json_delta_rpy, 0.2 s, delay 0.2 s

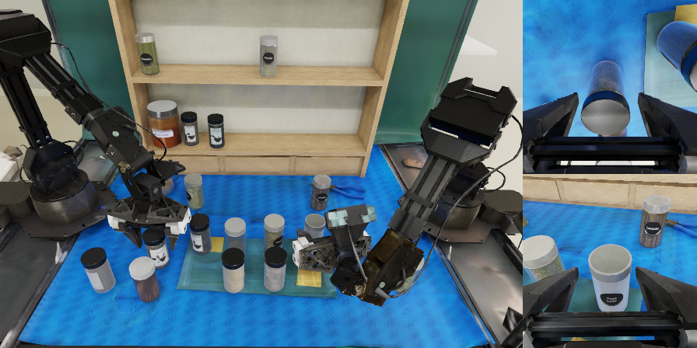R -105 -121 78, 93 27 -26, 28 -96 -3, 62. L -137 214 62, -1 -1 -100, -12 -99 1, 61. Camera -621 5 603, 81 -1 -59, 0 -100 2

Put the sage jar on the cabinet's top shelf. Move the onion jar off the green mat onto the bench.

{"right": {"position": {"x": 0.6, "y": -0.2, "z": 0.3}, "rotation": {"roll": -0.2, "pitch": 0.0, "yaw": 0.3}, "grip": 1.00}, "left": {"position": {"x": -0.5, "y": -0.3, "z": 0.0}, "grip": 1.00}}
